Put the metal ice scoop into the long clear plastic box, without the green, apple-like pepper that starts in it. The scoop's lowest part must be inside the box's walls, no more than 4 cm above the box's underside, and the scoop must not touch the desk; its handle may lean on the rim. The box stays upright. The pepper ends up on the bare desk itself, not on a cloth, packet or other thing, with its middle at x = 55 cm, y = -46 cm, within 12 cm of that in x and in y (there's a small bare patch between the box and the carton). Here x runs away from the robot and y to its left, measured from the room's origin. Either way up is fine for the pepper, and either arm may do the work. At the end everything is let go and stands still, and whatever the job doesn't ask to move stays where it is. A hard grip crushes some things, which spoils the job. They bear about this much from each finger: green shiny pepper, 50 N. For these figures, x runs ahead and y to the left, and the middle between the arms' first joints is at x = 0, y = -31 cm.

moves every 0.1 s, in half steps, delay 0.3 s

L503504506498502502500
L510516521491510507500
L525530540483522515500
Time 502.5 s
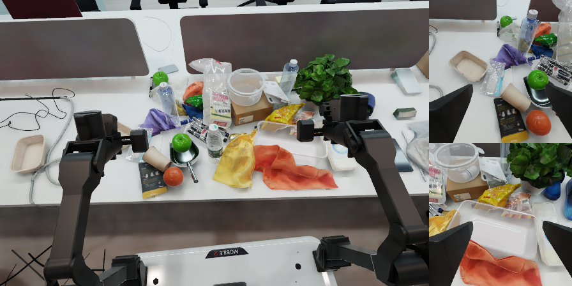C557 R577652370494567574600499509085 L428648356495565576600500507087

L539544557476532522500
L551560568472542526500
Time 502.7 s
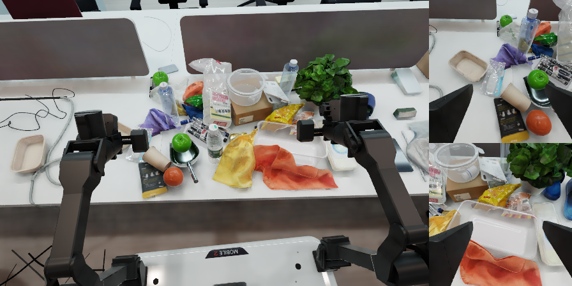C557 R577652370494567574600499509085 L428649357495566575600501506087

L562576575469548530500
L568590574467552529500
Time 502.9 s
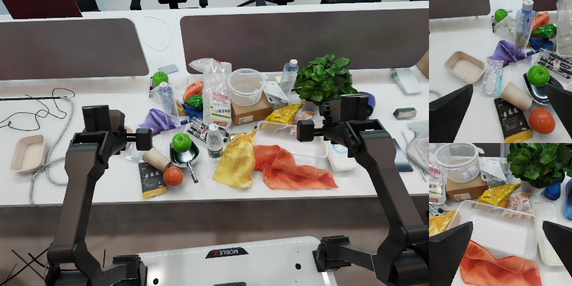C557 R577652370494567574600499509085 L431652361498571571600507496087

L575600566467556529500
L573604558470556528500
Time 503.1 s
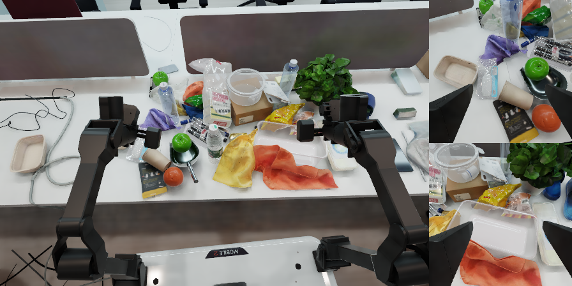C557 R577652370494567574600499509085 L436659368501577563597515480087

L571602544472552524500
L563590533476544520500
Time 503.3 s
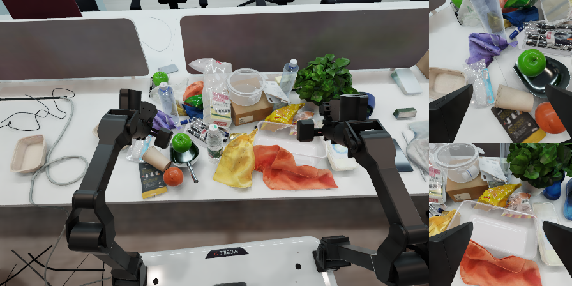C557 R577652370494567574600499509085 L444669375504585553589521460087

L549570520483534515500
L529544510489520509500
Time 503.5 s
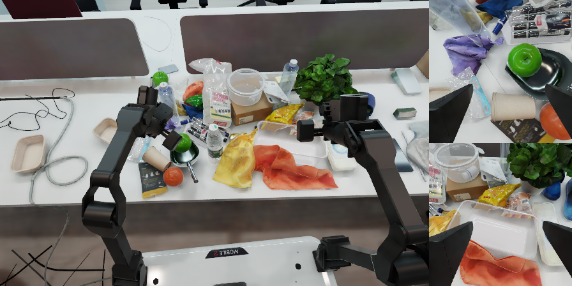C557 R577652370494567574600499509085 L451680380506590543577523441087

L510518505496508504500
hold
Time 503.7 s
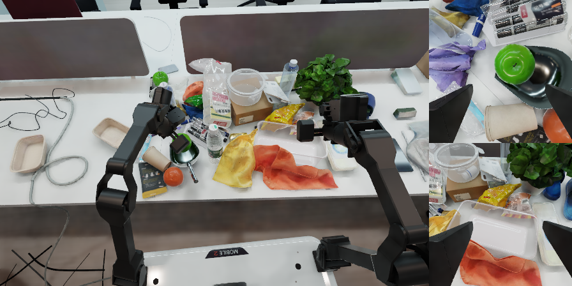C557 R577652370494567574600499509085 L457689382506594534566522428087

hold
hold
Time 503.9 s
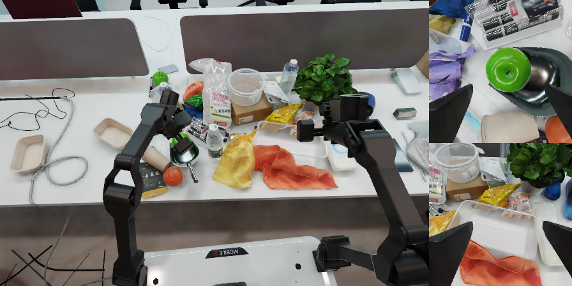C557 R577652370494567574600499509085 L459693383506595531561521424087

hold
hold
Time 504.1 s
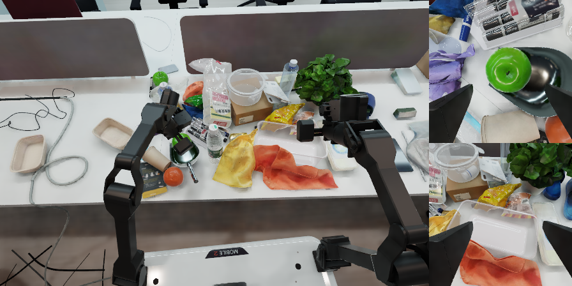C557 R577652370494567574600499509085 L459693383505595531561521424087

L504510504
L505522506
L507530507
L506528504
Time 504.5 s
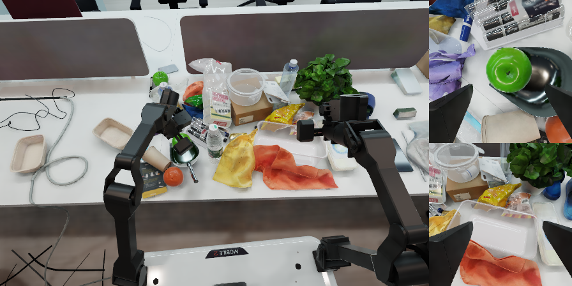C557 R577652370494567574600499509085 L459693383505595531561521424087

L505526506
L505526508
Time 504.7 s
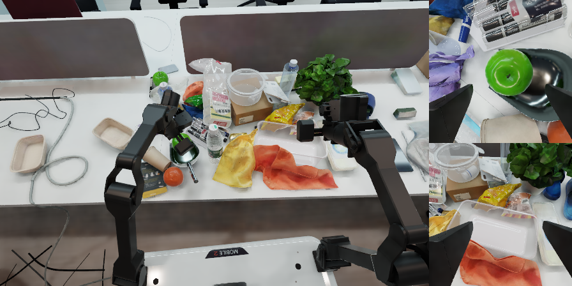C557 R577652370494567574600499509085 L460695384505595531561522424087

L503530508
L503522506
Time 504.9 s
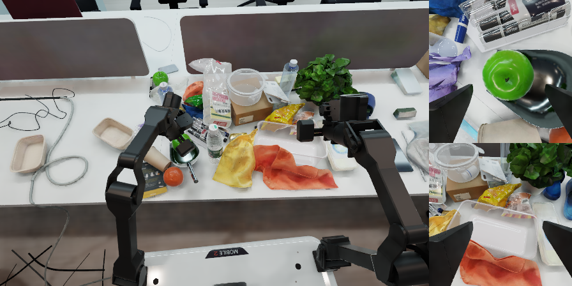C557 R577652370494567574600499509085 L460698384505595531561522424087

L501522508
L501524508
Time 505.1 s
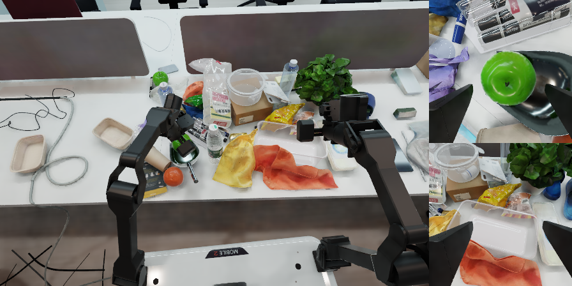C557 R577652370494567574600499509085 L461701385505595531561522424087

L501528508
L501528508
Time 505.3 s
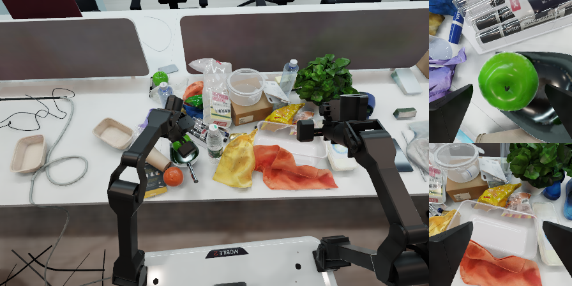C557 R577652370494567574600499509085 L461703386505595531561522424087

L501528510
L501518506
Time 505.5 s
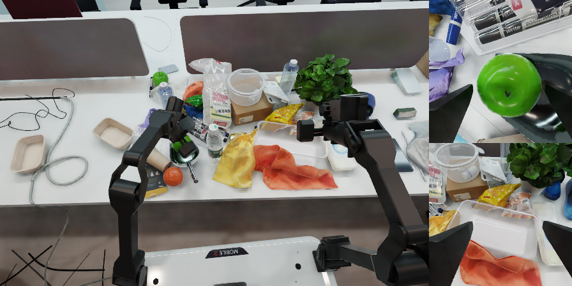C557 R577652370494567574600499509085 L461705387505595531561522424087

L500510504500500500494
L500506502500500500494
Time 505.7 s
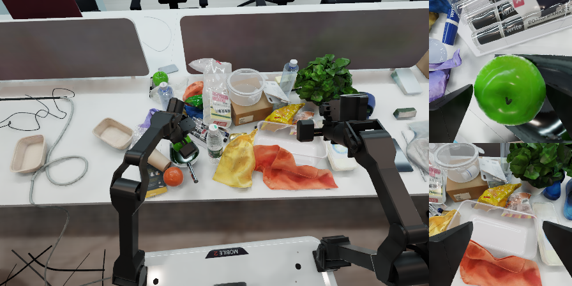C557 R577652370494567574600499509085 L461708388505595531561522424087

L500506500500500500489
L500504500500500500489
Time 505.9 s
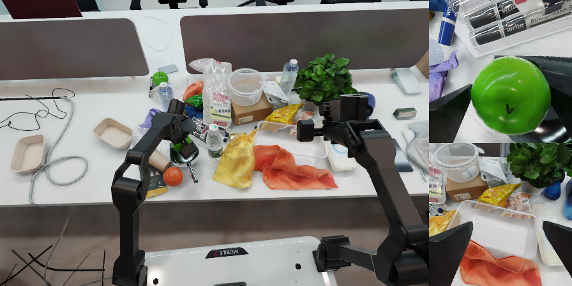C557 R577652370494567574600499509085 L462710388505595531561522424085

L498504498500500500489
L498504498498500500489
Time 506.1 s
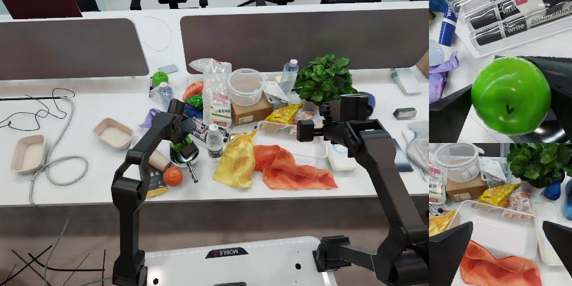C557 R577652370494567574600499509085 L462710389505595532561522424080

L500502498498500500494
L500502498498500500489
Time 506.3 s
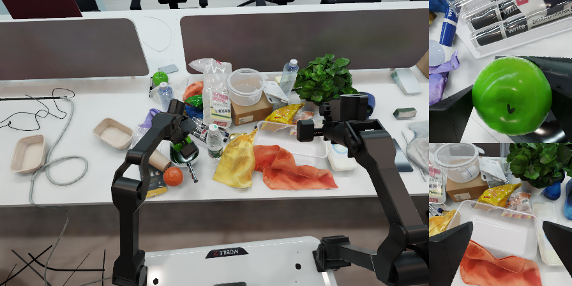C557 R577652370494567574600499509085 L461710389505595532561522424076

L500476494500500500494
L501448490500500500494
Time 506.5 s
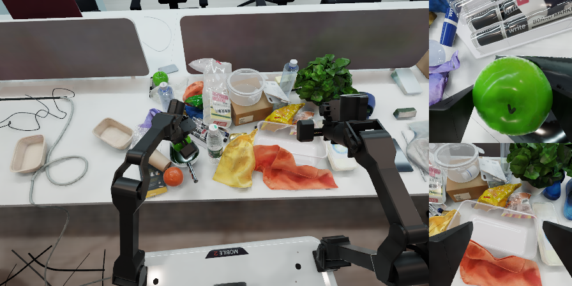C557 R577652370494567574600499509085 L461710389505595532561522424075

L501418482504498494494
L500404476509496491504
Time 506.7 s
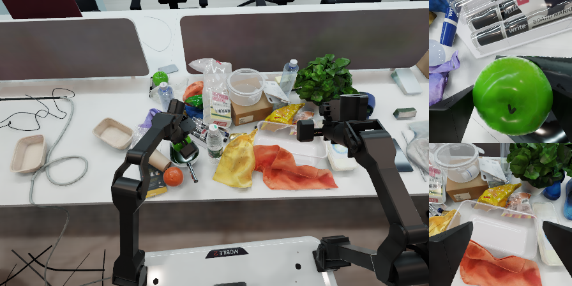C557 R577652370494567574600499509085 L461710389505595532561522424074

L503408460514494479500
L504414448518492471500
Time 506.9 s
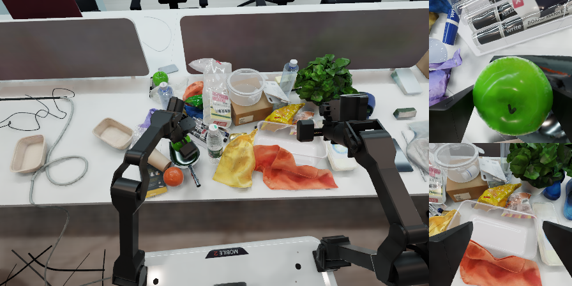C557 R577652370494567574600499509085 L461704387505595531561521424074

L509426445523492468500
L515434445525492468500
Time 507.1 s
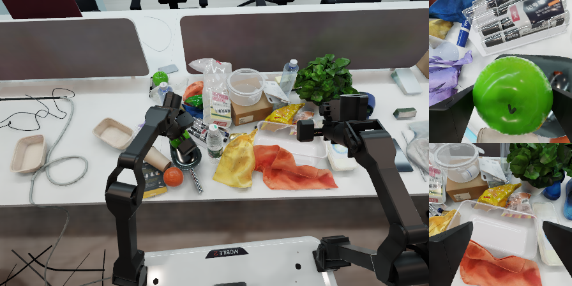C557 R577652370494567574600499509085 L462695384509593534563521426074

L511462467514496481500
L505484488505498492500
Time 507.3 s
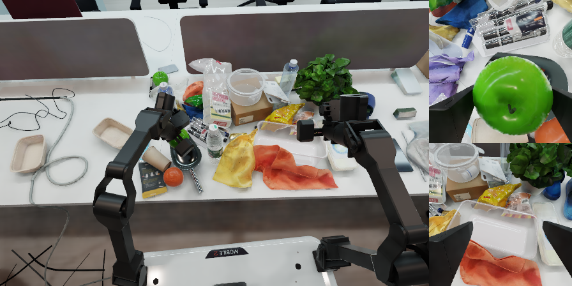C557 R577652370494567574600499509085 L462687379517590541568519429074

L502494500
L500494502
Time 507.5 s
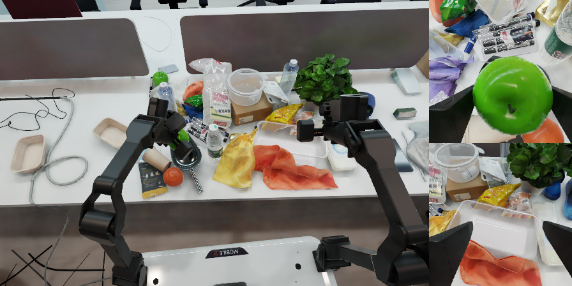C557 R577652370494567574600499509085 L463681374525584548572517432074

L500494502
L500494502
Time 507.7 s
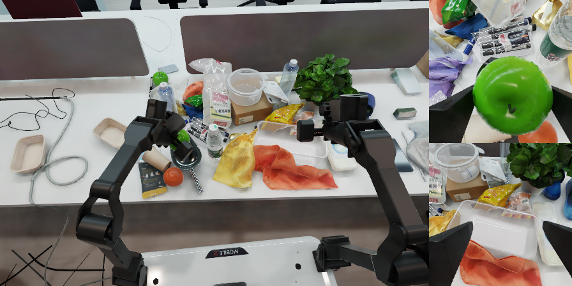C557 R577652370494567574600499509085 L464681373526584548572517433074

hold
L502496500
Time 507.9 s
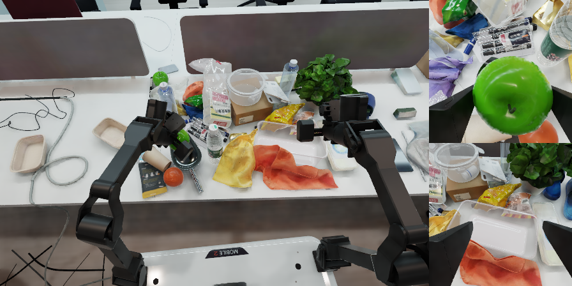C557 R577652370494567574600499509085 L464681373526584549572517433074

hold
hold
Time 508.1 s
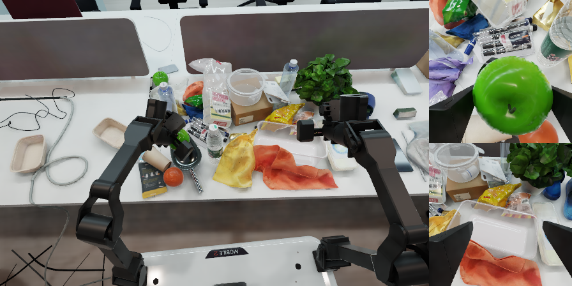C557 R577652370494567574600499509085 L464680374526583549572517433074

hold
hold
R480484496501498510500 L512482479509498489500
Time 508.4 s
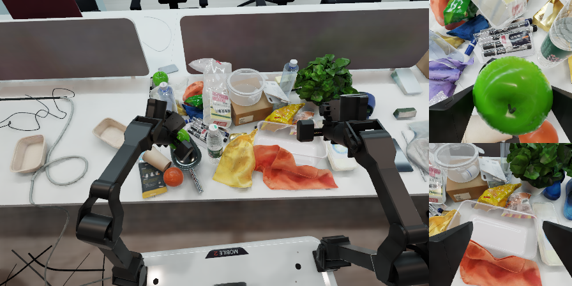C557 R577652370494567574600499509085 L464680374526583549572517433074

R460468493502496518500 L523462460518496475500
R453460490502494522500 L534458453521496466500
R455462488500494522500 L538460457521498466500
R457464486500494522500 L541466461519498465500
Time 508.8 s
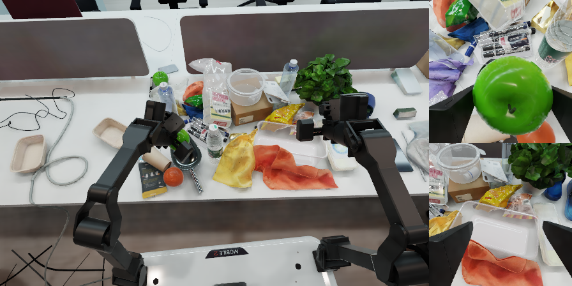C557 R575650369491566574600502509085 L465678371529580553574517434074

R457464484500494520500 L545464468517500465500
R457466482500494520500 L546464472517502463500
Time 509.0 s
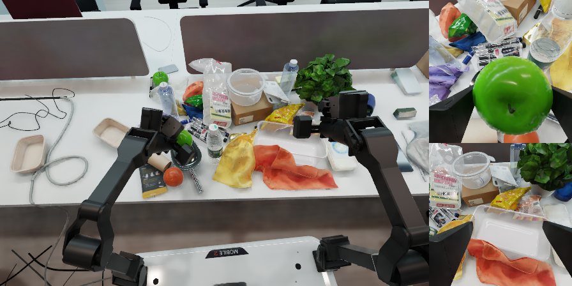C557 R570646368485565575599510511085 L468673367537572559577512437074

R459464481498494522500 L548462474517502463500
R460464479496494522500 L550462476515504465500
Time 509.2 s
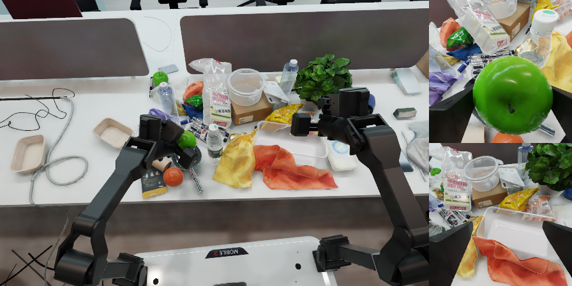C557 R566643367479563574598518513085 L473669363545563564578507438074

R458464476496494522500 L552460478513506463500
R458464474496492522500 L554458480513508463500
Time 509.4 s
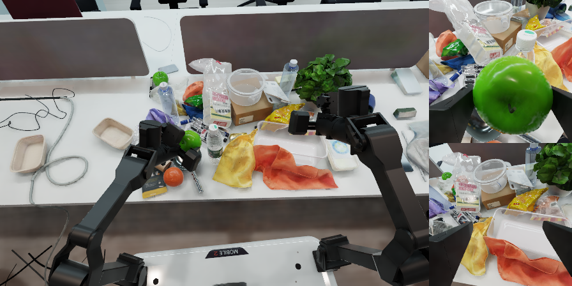C557 R562639366473562574596524515085 L477666361552552567579501438074

R460464473496492522500 L554458482511508463500
R460464471494492522500 L551454484509508463500
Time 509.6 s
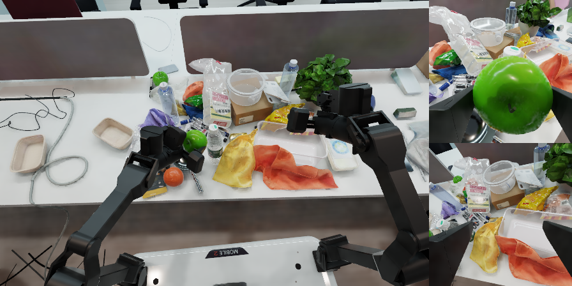C557 R558635363467560573593532516085 L482661358559542569578494437074

R460464469492492521500 L551454486511510465500
R463464465492492521500 L549456486509512465500
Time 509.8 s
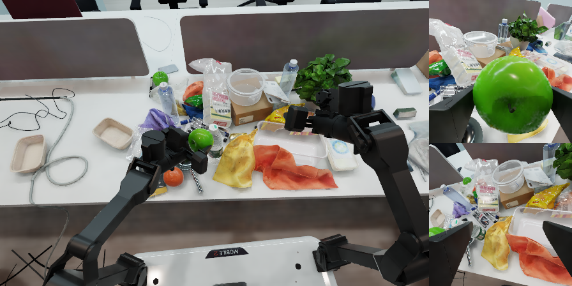C557 R554632361461558571590539518085 L488657357565531569575487435074

R465464465492492521500 L549456486509512465500
R467466465492492519500 L547456486507514462500
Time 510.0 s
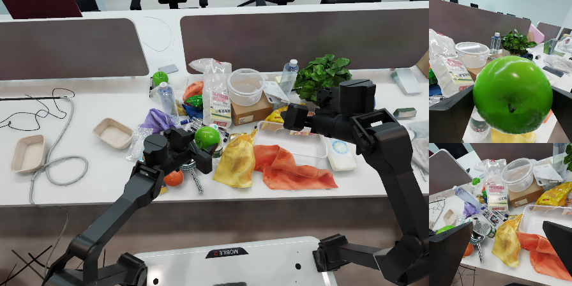C557 R550628358455556569587546519085 L493652355570519568571480433074

R469466463492492519500 L545458488507514464500
R471468463492492519500 L539460489509514465500
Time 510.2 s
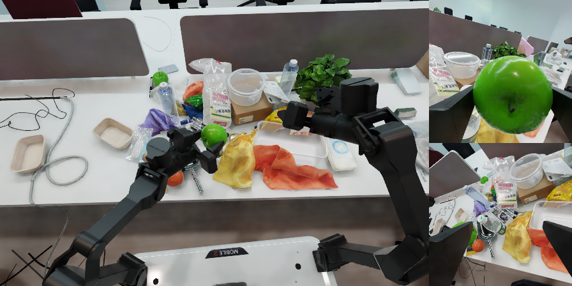C557 R546624355449555567583553520085 L498648354575508566565474429074

R475470464491492517500 L537462489509516465500
R479472466493492515500 L533466489509516465500
